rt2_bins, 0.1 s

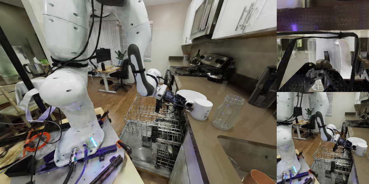R 520 -254 46, 45 -84 -29, 88 47 2, 37. Camera 28 -415 357, 52 72 -45, 81 -59 0

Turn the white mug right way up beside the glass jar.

0 128 128 127 128 128 128 139
